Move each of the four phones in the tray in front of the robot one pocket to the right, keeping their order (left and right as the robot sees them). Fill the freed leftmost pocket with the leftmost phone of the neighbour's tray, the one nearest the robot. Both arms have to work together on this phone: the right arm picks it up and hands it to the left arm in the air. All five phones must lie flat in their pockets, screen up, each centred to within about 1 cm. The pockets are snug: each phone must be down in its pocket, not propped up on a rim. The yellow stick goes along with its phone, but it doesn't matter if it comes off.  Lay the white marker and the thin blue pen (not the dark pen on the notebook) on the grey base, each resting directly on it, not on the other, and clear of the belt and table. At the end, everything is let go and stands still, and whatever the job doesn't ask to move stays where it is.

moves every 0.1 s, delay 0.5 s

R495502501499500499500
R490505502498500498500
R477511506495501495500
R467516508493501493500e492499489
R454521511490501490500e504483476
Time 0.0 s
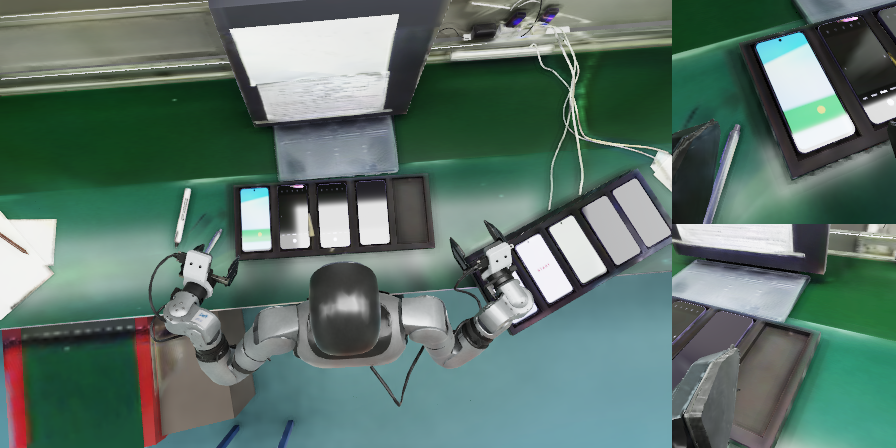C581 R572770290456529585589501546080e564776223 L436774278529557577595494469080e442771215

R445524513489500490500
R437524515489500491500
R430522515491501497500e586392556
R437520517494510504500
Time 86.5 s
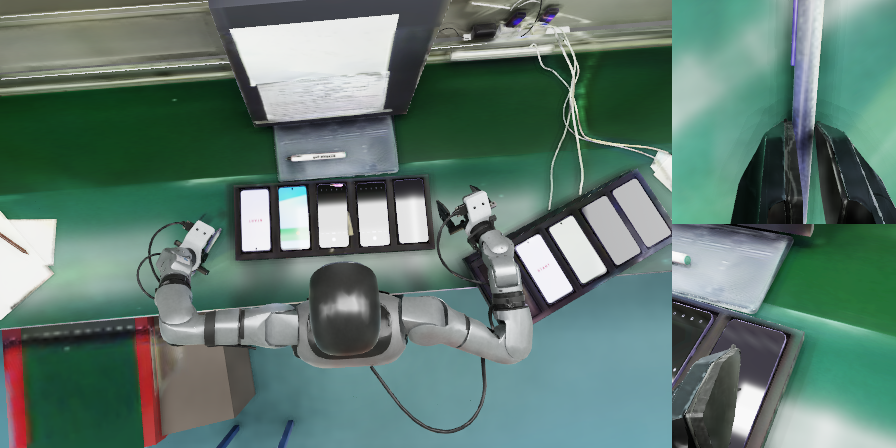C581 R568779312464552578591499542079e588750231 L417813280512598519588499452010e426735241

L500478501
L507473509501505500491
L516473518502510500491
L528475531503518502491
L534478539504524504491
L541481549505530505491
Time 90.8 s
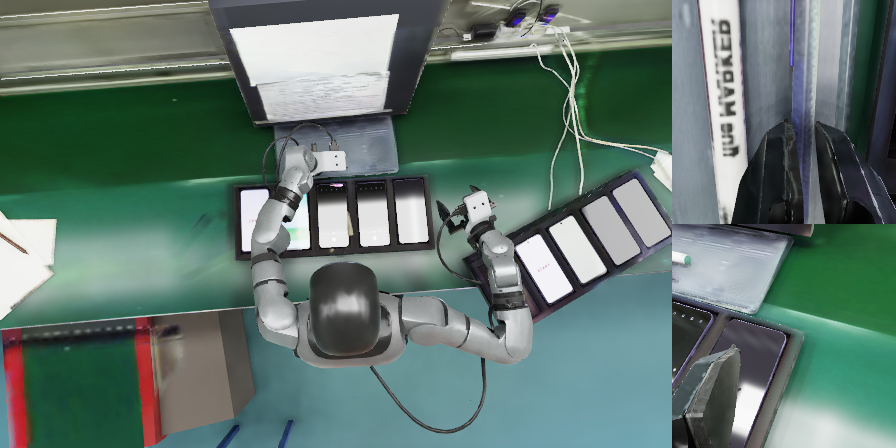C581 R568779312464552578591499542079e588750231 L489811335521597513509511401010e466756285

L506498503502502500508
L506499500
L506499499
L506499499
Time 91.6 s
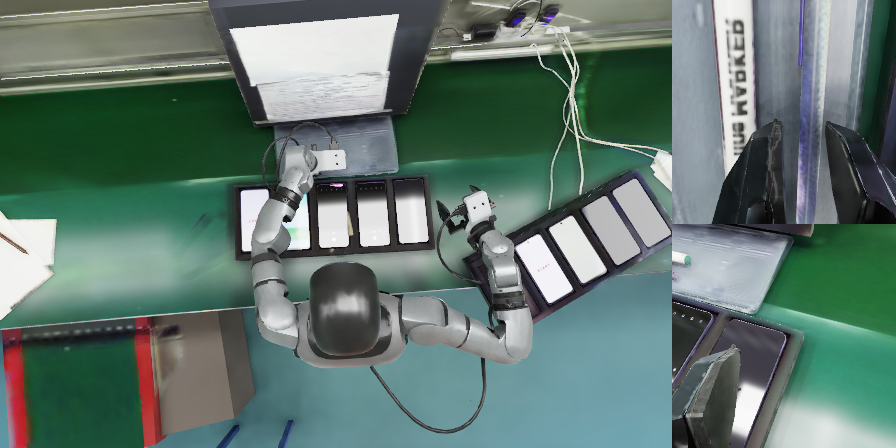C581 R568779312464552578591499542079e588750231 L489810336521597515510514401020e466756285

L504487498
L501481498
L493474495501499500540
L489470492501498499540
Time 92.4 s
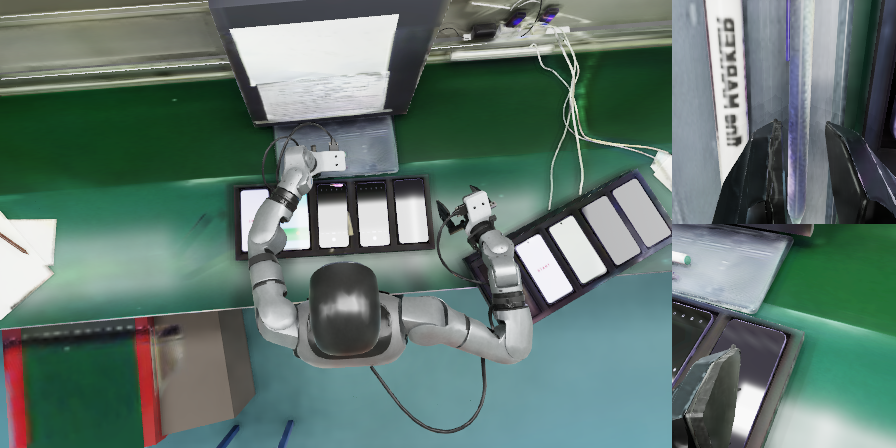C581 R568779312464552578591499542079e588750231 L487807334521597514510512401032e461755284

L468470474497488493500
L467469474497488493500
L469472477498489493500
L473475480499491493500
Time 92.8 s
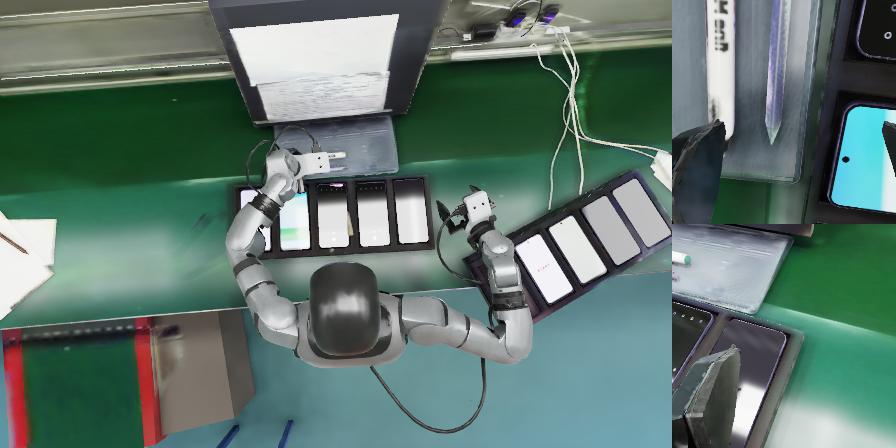C581 R568779312464552578591499542079e588750231 L474799326521597512523507403079e448753278

L484480488500494494500
L491484493501496496500e490485488
L499488499502499497500e495488495
L500492500
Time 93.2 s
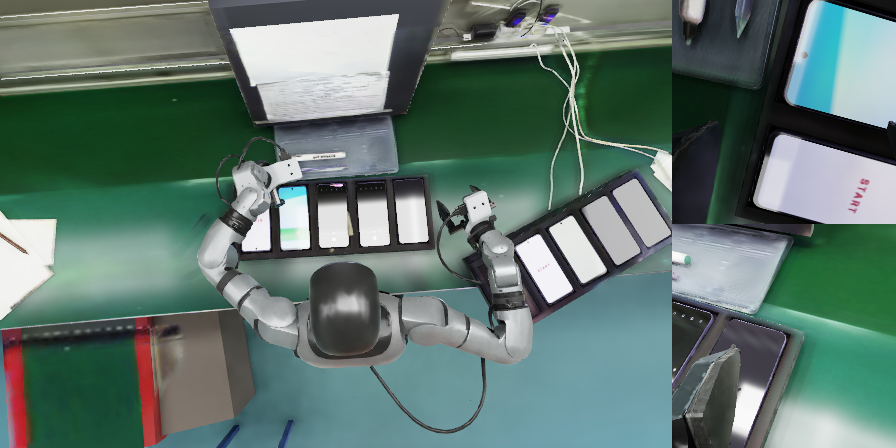C581 R568779312464552578591499542079e588750231 L461792317523597511537501407079e438750271

L504496501
L502495503
L501494503
L501495503
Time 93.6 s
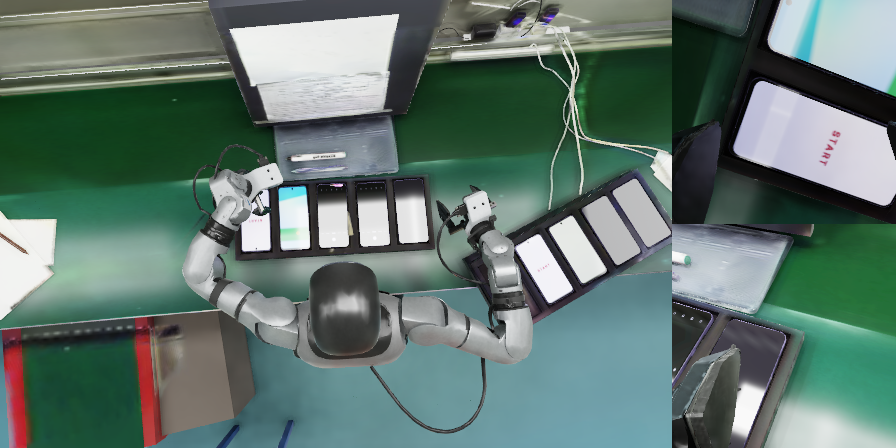C581 R568779312464552578591499542079e588750231 L456787313527596511543498410079e433747266

L501495503
L501496502
L501497502
L500498501
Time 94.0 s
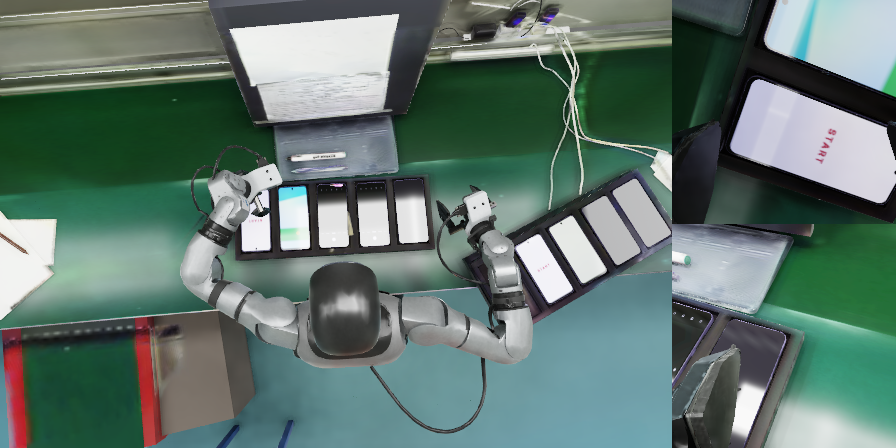C581 R568779312464552578591499542079e588750231 L456788313528595510542497409079e433745265

hold
hold
hold
hold
hold
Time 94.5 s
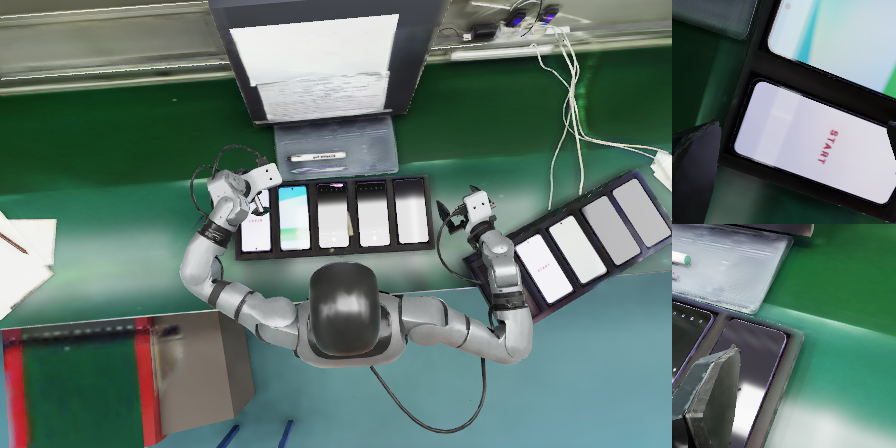C581 R568779312464552578591499542079e588750231 L457787313528595511542498409079e433745265

hold
hold
hold
hold
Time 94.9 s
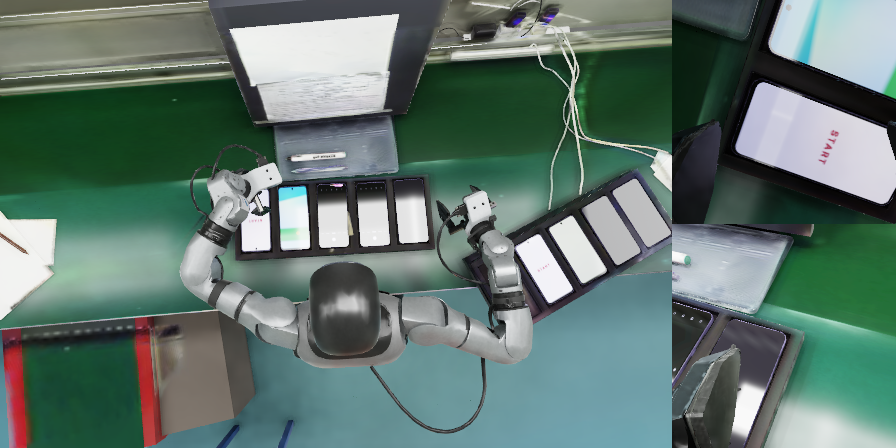C581 R568779312464552578591499542079e588750231 L457787313528595511542498409079e433745265

hold
hold
hold
hold
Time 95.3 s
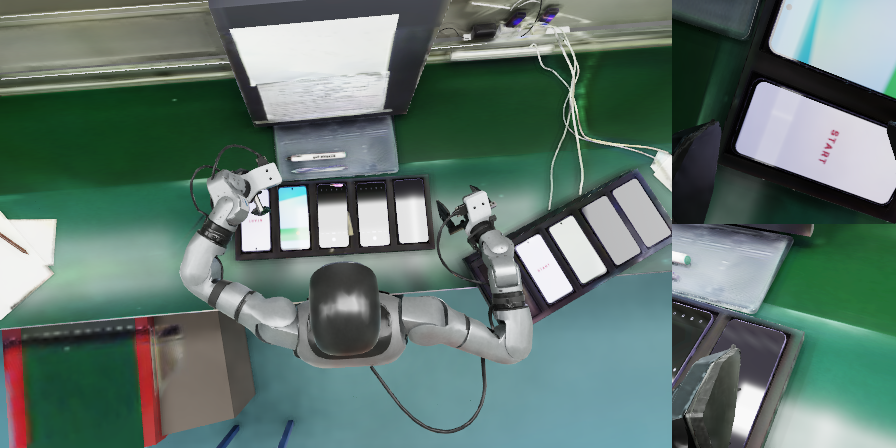C581 R568779312464552578591499542079e588750231 L456787313528595511542498409079e433745265

done
